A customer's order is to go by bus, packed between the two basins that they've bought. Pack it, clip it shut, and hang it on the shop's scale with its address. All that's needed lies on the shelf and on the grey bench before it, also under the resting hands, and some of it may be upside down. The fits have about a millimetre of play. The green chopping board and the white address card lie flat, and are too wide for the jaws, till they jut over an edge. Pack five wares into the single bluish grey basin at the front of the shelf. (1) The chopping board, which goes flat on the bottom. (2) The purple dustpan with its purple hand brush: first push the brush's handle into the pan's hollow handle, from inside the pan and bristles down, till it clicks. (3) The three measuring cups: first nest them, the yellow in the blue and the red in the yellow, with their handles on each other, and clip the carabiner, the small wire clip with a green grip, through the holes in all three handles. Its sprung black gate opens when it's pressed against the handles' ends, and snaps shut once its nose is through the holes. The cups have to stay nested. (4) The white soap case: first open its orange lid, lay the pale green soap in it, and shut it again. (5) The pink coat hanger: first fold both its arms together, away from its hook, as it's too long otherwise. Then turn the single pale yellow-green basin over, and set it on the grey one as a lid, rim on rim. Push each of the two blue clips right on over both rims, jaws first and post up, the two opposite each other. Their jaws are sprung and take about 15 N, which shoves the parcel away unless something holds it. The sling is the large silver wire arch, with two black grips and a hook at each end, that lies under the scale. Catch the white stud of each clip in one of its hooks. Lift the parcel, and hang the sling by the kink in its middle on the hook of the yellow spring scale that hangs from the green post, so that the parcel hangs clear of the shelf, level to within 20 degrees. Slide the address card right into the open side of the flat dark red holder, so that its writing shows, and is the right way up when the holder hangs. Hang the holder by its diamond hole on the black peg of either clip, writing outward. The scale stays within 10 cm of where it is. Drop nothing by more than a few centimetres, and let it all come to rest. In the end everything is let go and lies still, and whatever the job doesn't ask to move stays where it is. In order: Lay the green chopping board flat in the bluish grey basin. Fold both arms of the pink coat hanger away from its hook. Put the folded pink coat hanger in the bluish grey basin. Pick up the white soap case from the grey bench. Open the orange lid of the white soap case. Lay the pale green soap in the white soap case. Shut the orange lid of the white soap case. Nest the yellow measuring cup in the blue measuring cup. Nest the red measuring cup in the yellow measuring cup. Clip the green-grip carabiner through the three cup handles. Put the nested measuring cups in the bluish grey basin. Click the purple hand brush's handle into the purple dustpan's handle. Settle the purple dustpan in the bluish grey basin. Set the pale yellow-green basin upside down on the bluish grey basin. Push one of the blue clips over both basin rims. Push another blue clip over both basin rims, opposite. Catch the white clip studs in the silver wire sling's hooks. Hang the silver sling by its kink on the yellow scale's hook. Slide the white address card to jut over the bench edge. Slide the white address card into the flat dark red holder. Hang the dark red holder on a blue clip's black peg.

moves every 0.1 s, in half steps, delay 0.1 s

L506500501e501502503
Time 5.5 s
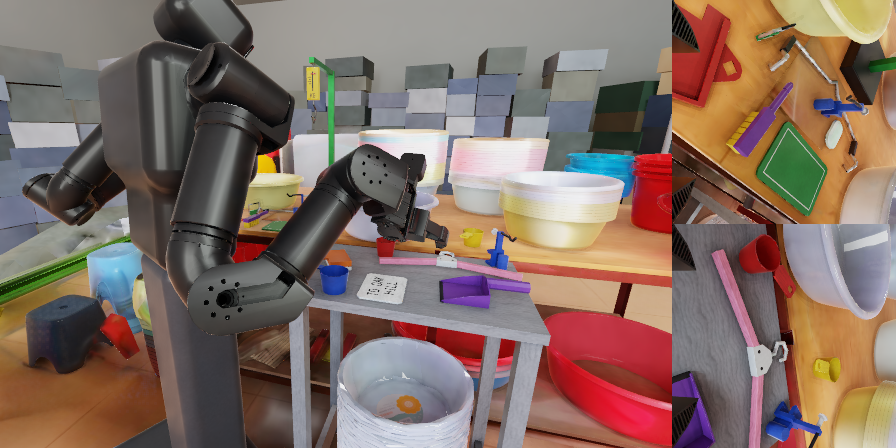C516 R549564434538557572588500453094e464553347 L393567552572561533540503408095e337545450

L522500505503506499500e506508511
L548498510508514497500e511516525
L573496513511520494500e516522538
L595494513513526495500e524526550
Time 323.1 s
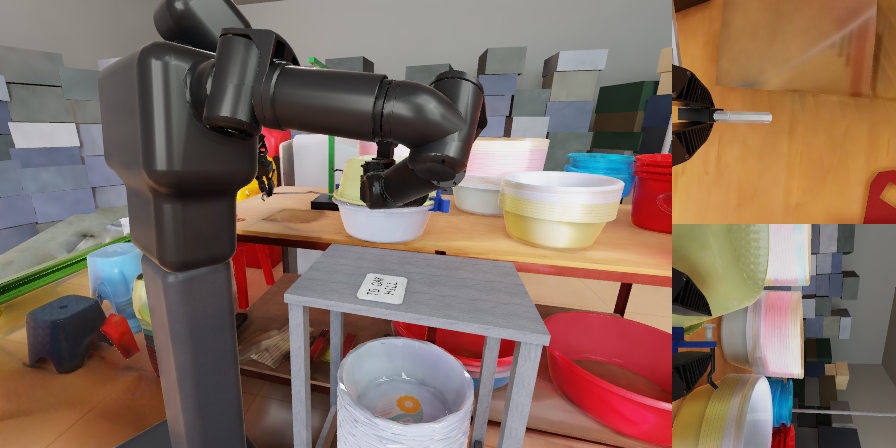C516 R561529490565500576576500435030e536502366 L429569611512592538402504522012e364491538

L510476513507496494490
L511476514507498494490
L514474513508498492490
L510474513507496494490
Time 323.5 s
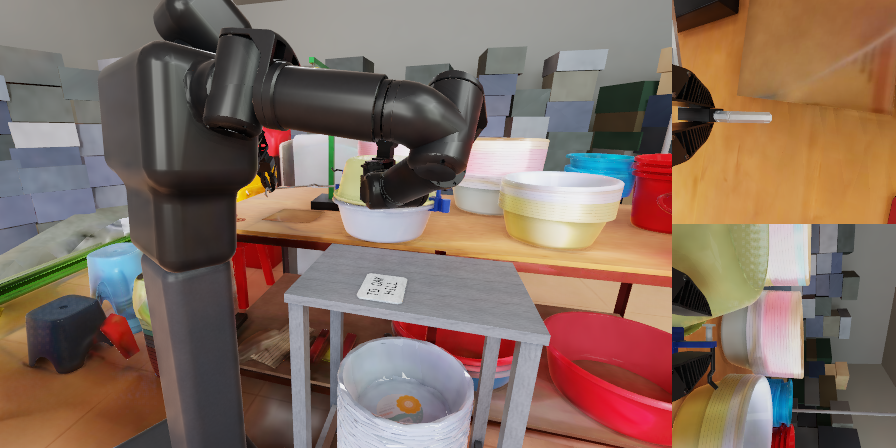C516 R561529490565500576576500435030e536502366 L431564613516589543402508520012e362490538

L507480510506498496490
L512482507505500493490
L515480505505500493490
L515476505507500494490
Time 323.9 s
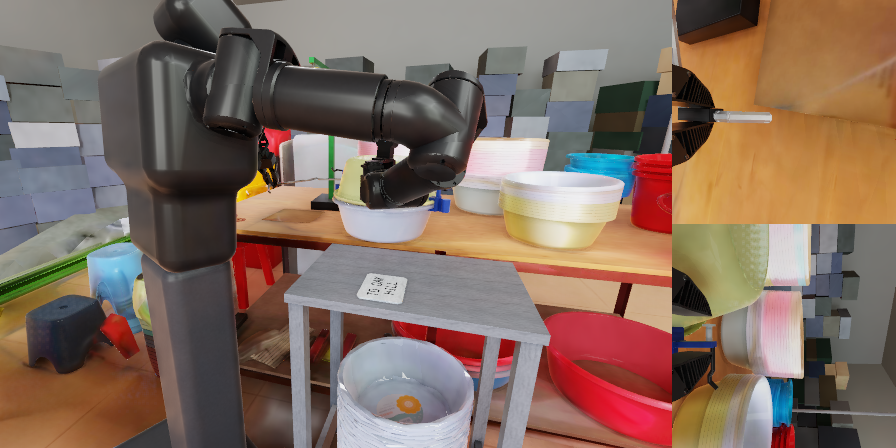C516 R561529490565500576576500435030e536502366 L434560615519587546403511520012e361490537

L516474503507500494490
L516476503507500494490
L516476503507500494490
L515476505507500494490
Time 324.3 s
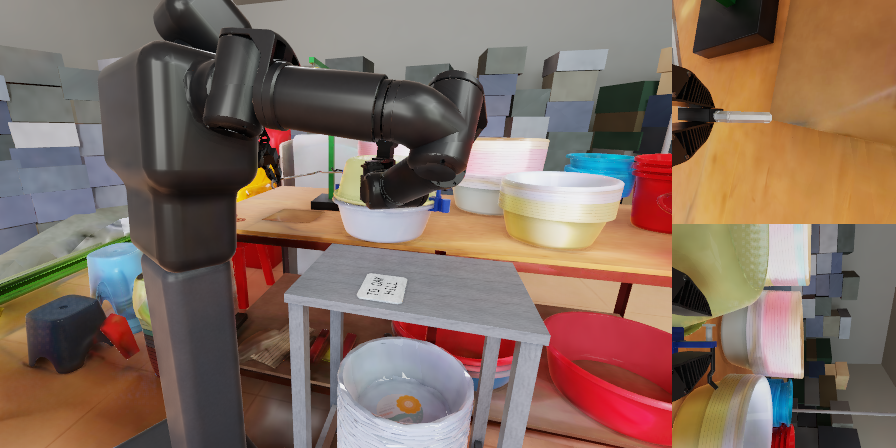C516 R561529490565500576576500435030e536502366 L438555615523584550403514520012e360489537

L514480504506500496490
L514480502504500495490
L517480501507500494490
L520478500507500494490
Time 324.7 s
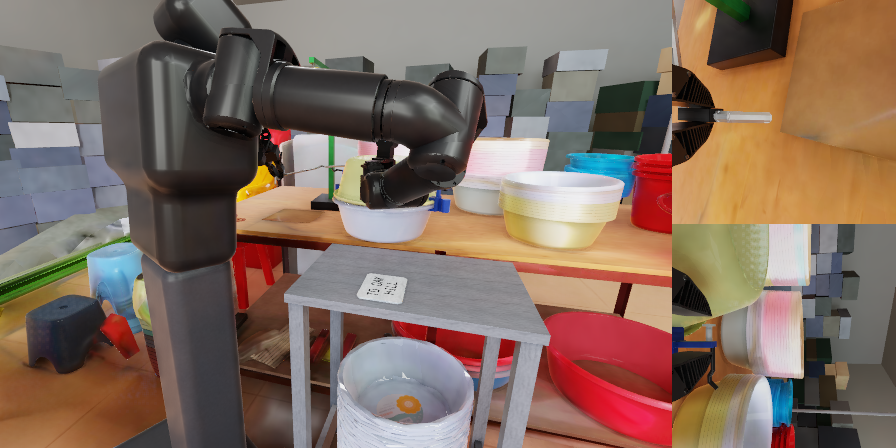C516 R561529490565500576576500435030e536502366 L441551616526580554404517521012e359489536

L519480495507502494490
L519480497507500494490
L518480499507500494490
L520480500507502494490
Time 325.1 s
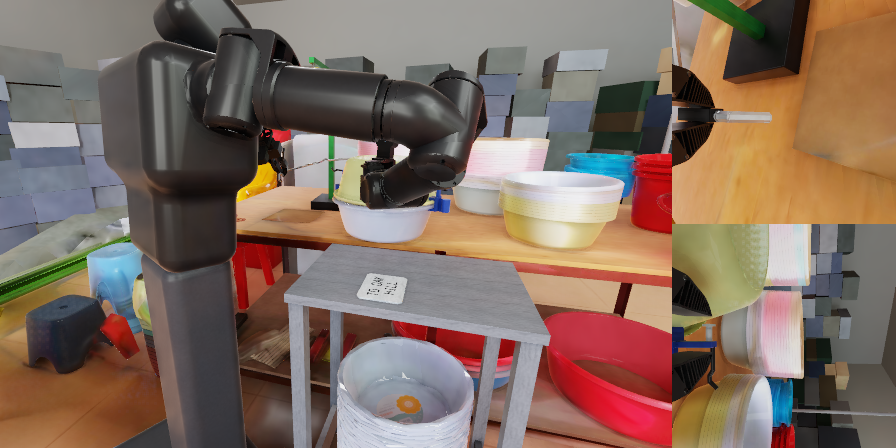C516 R561529490565500576576500435030e536502366 L446547615530577557405520523012e358489536

L516482498506502496490
L517484496506500496490
L519482497507500494490
L519482495507502494490
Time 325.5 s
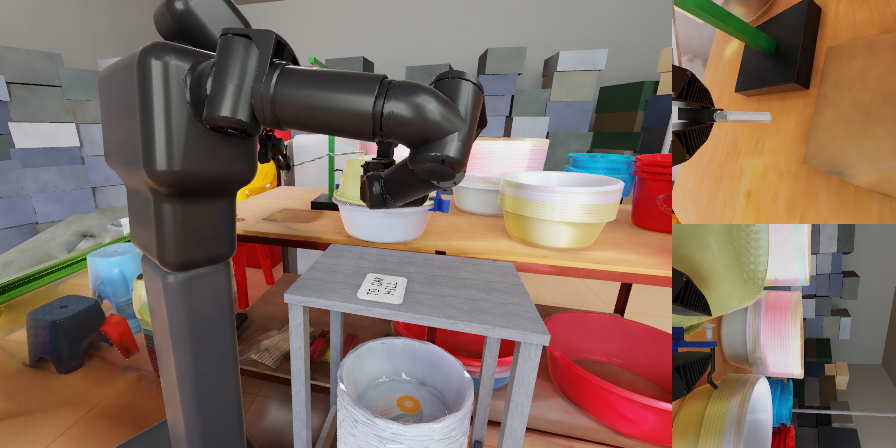C516 R561529490565500576576500435030e536502366 L450542615533573560406523524012e358489536

L519484495506502496490
L521486496508500497490
L522484494509500495490
L526486492507504494490
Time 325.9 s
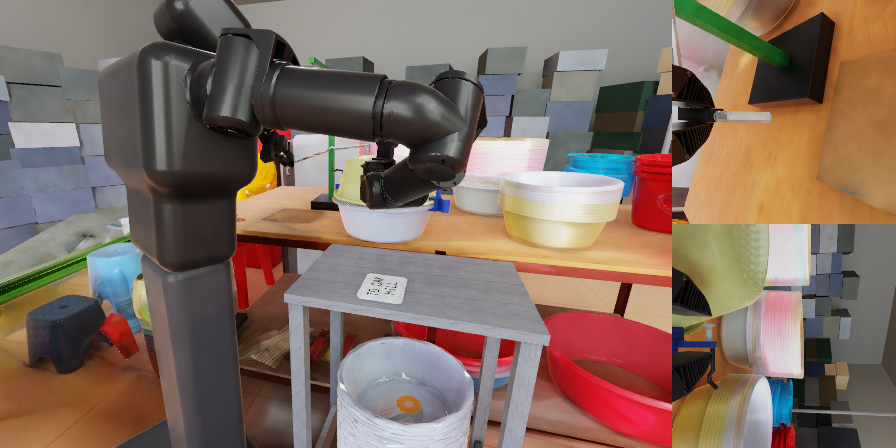C516 R561529490565500576576500435030e536502366 L454538614536568564407525526012e358489536

L520488494506502496490
L518490495506500496490
L524490491508502497490
L526490490508504497490
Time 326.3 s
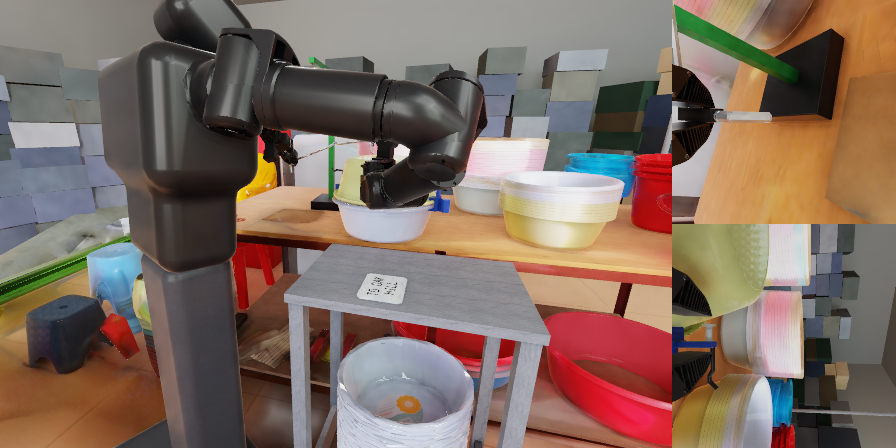C516 R561529490565500576576500435030e536502366 L458535614539563567408527529012e358489536

L527490488508504497490
L525490489509502495490
L527490488509502495490
L526492490508502497490
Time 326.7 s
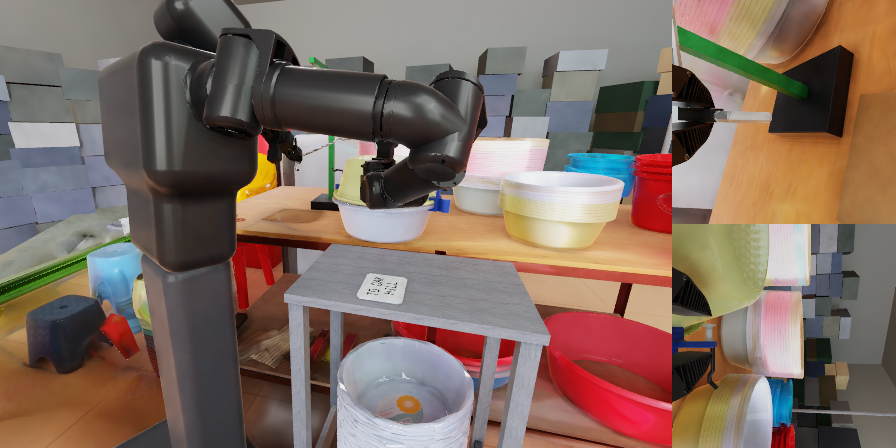C516 R561529490565500576576500435030e536502366 L463532612542557570409528532012e358490536

L517496492505502498490
L517498490507502499490
L523496488510502498490
L527500483510502498490
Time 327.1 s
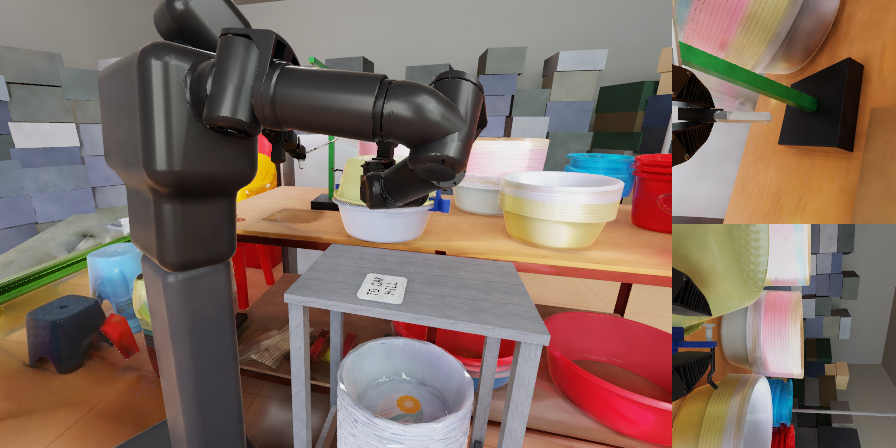C516 R561529490565500576576500435030e536502366 L468529611545552573411528535012e360490537

L526500485510502498490
L526500485510504498490
L524498484510502498490
L519500487507502499490
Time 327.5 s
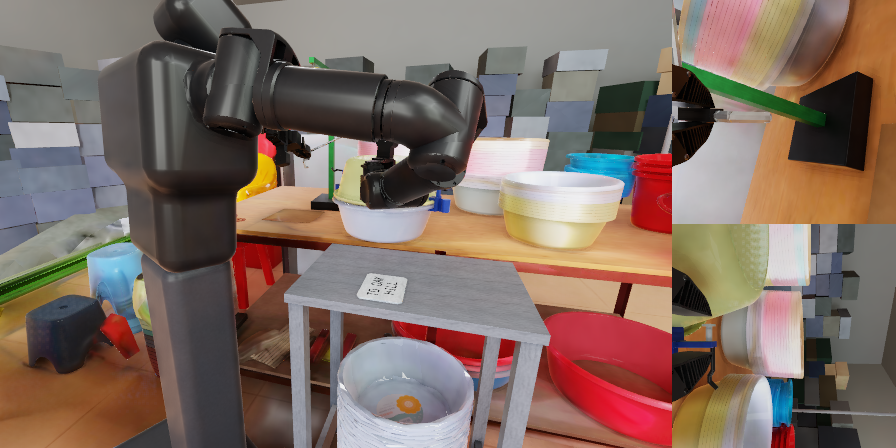C516 R561529490565500576576500435030e536502366 L473527608547545576412527538012e362491537

L522502486507502499490
L524500486510502498490
L526502481510504498490
L523502482512502499490
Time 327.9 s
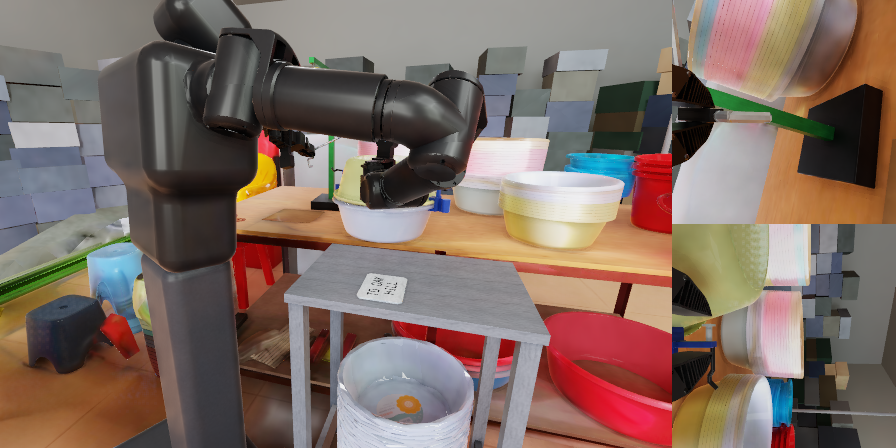C516 R561529490565500576576500435030e536502366 L477526606549538578413526541012e364493538

L525502483512502499490
L529502480510504498490
L516504488505502498490
L515502487505500498490
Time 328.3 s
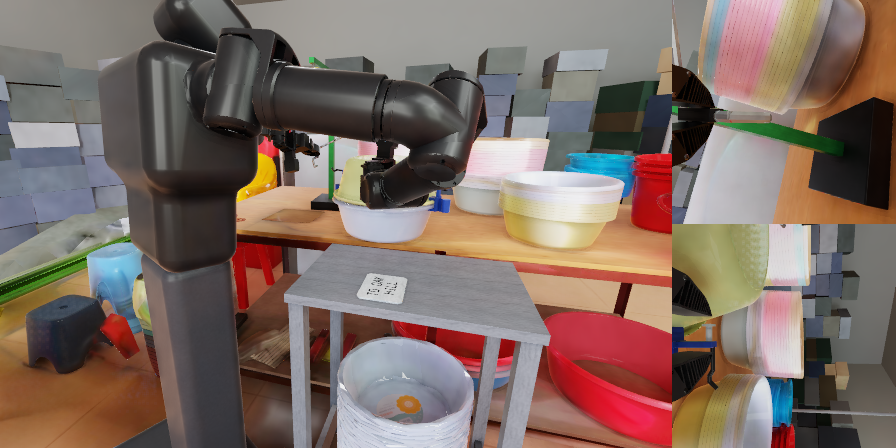C516 R561529490565500576576500435030e536502366 L482525603551532580414525545012e367494538

L520498485510500498490
L527498479510504498490
L523500482510502498490
L521498483510502498490
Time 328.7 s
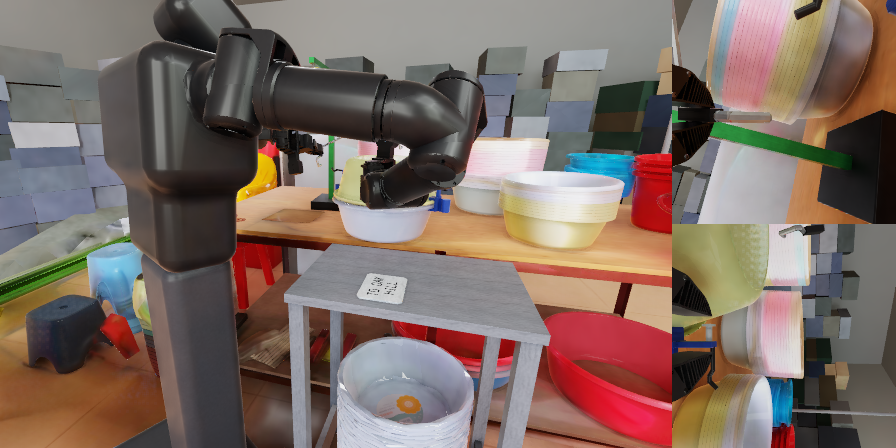C516 R561529490565500576576500435030e536502366 L486523601552524582415524547012e370496539

L524500480510502498490
L517500486508500497490
L517500486507502499490
L515494487507500499490
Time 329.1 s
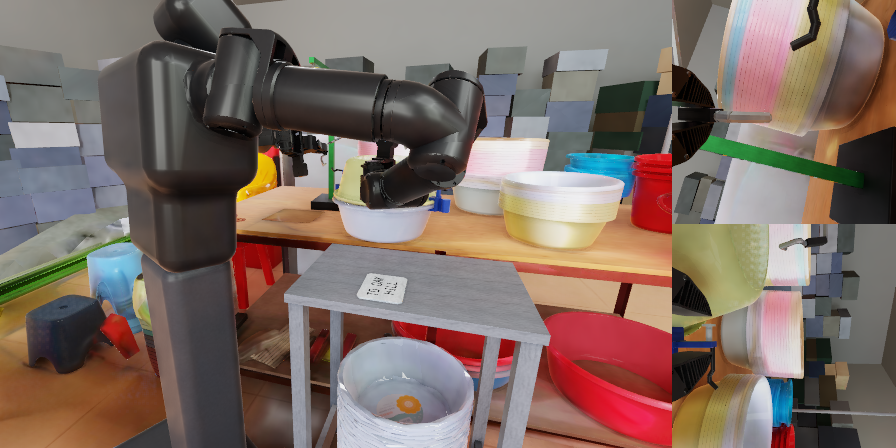C516 R561529490565500576576500435030e536502366 L490521597553517583416522550012e373497539

L518490484508500497490
L521490483511502496490
L519494482510502498490
L518496484508502497490
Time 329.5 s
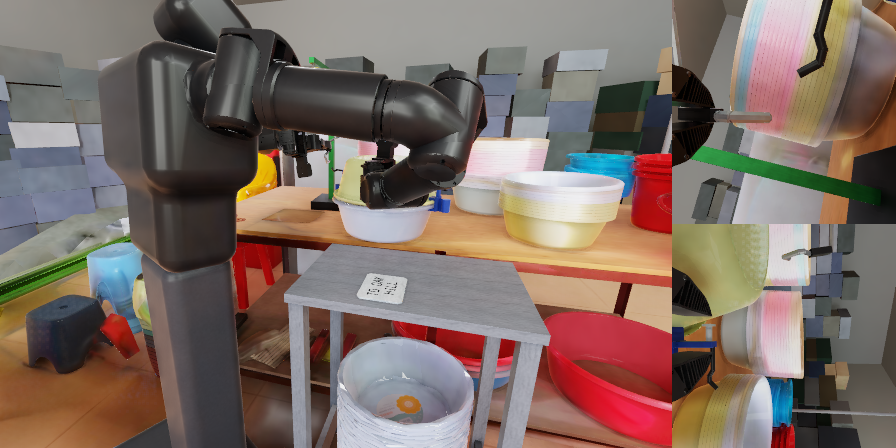C516 R561529490565500576576500435030e536502366 L494518594554510583417520552012e376498540

L520492485508502497490
L514496489
L512498483505500498490
L510496478508500497490
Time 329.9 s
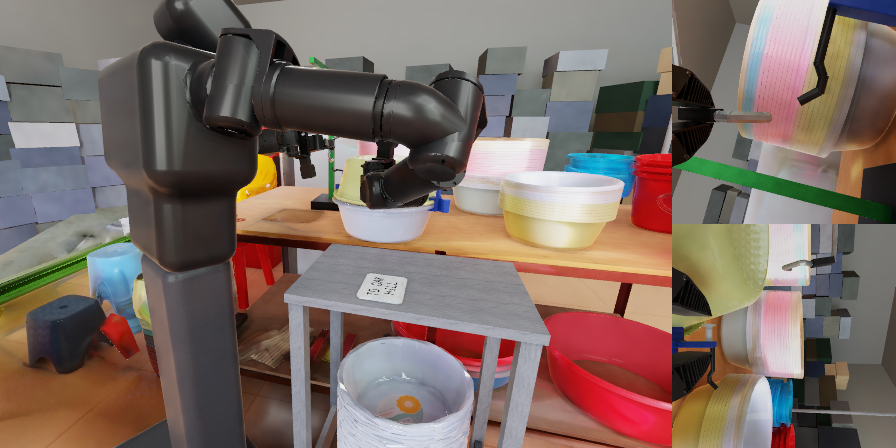C516 R561529490565500576576500435030e536502366 L498515591555504583418520553012e379499540

L514500473508502497490
L515500472508502497490
L513500471508502497490
L513500471507502499490
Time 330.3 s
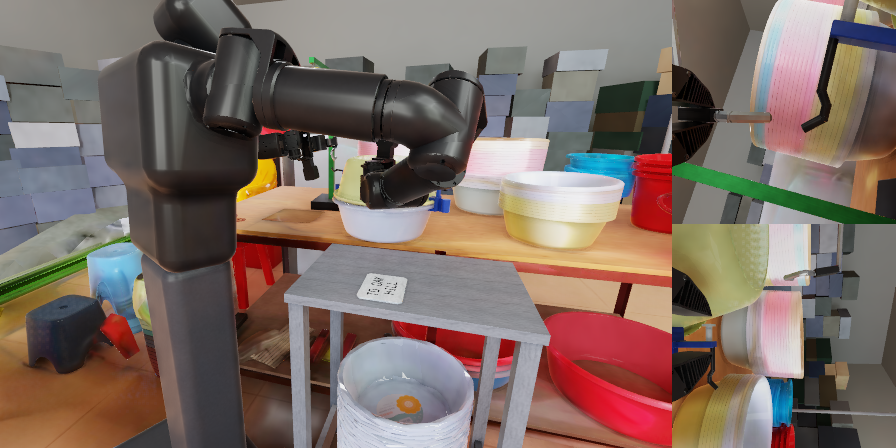C516 R561529490565500576576500435030e536502366 L500513586556497583419518555012e382500540

L515500472507502499490
L512500477505502498490
L506508476505502498490
L503510473507502499490
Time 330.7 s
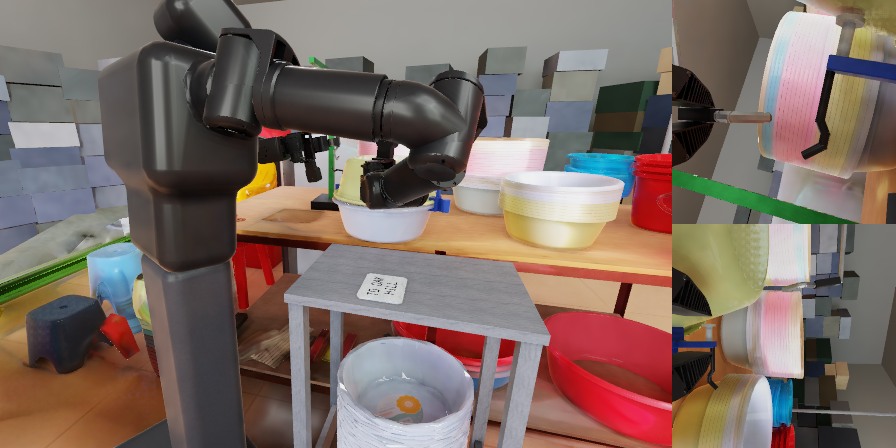C516 R561529490565500576576500435030e536502366 L502512582557492582420517557012e384502539

L505516469505502498490
L506514467505502498490
L506514467505502498490
L506512467505502498490
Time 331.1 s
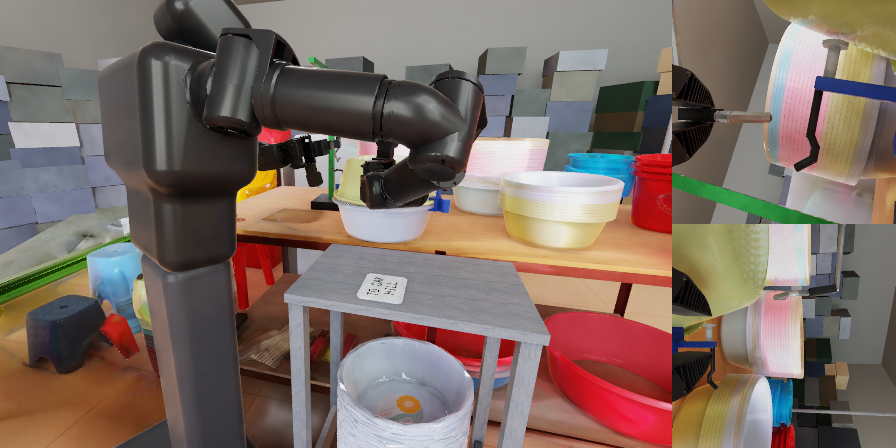C516 R561529490565500576576500435030e536502366 L503514576557487581421515559012e386504539

L506512467507502499490
L505512474
L502518475504502500490
L501518474507502499490
